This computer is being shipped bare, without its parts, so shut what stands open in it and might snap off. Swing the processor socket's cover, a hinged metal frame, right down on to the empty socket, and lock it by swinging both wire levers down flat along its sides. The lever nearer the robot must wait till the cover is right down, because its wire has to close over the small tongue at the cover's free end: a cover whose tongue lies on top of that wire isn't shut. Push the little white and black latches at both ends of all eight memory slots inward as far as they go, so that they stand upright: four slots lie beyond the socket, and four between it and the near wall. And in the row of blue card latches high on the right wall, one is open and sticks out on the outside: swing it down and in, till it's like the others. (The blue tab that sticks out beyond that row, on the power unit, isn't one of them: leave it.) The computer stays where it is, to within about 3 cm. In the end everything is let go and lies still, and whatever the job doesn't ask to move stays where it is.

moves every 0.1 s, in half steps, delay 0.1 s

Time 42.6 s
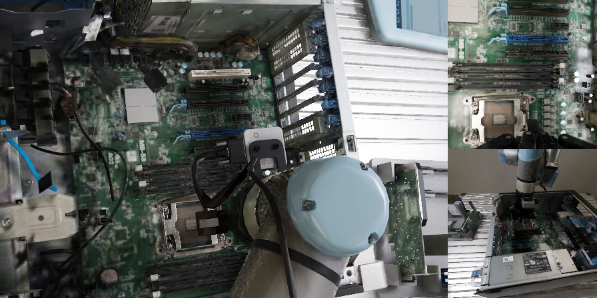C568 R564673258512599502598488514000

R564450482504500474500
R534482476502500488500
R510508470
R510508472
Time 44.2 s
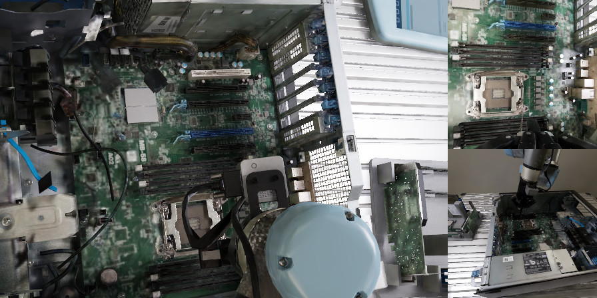C568 R562666250519598503597481514000

R466506496498500508500
R466506496498500508500
R476504498500500506500
R478510498500500506500
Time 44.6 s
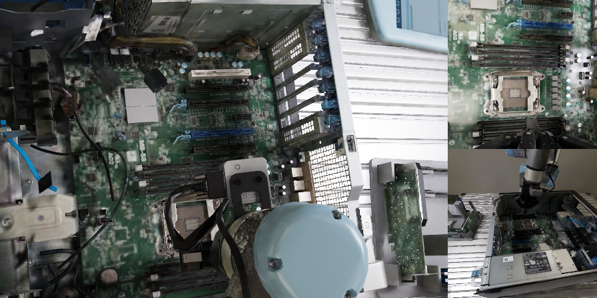C568 R556667249514599502598486514000

R480514498500500506500
R476520496498500508500
R478518496498500508500
R480518496498500506500
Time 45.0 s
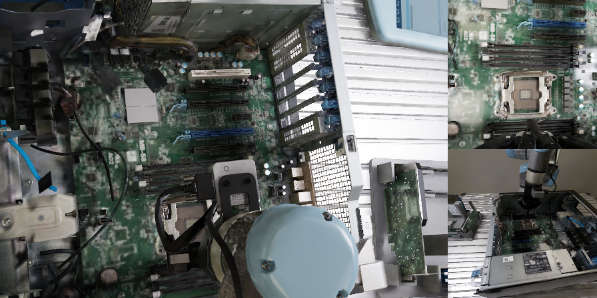C568 R553670249509600501599490514000

R482514498500500506500
R484512498
R484512498500500504500
R490508498
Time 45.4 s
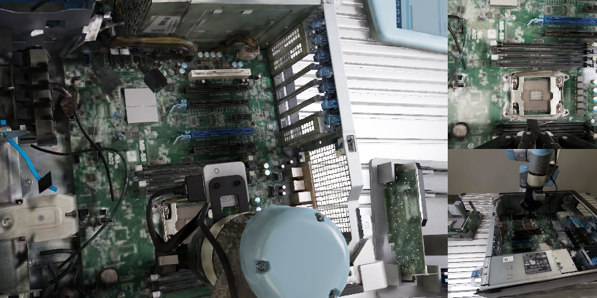C568 R549672248506600501599494514000

R490508500500500504500
R492508500
R490512500
R492510498500500502500
